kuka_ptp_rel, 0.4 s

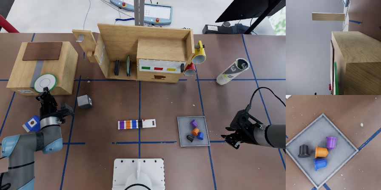R joints 20 -119 132 -51 98 29, 237 -422 153, 11 13 -98, 75 -66 0, 43. L joints -13 -87 -107 -77 -19 -44, 475 483 148, 93 36 -9, -8 -4 -100, 5. Camera 196 -10 811, 34 -2 -94, -2 -100 2

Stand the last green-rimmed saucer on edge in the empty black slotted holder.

R: GRIP(43.1)
L: PTP_REL {A1 -2.30, A2 -5.05, A3 -10.03, A4 -6.79, A5 -9.38, A6 1.22}
L: GRIP(0.0)
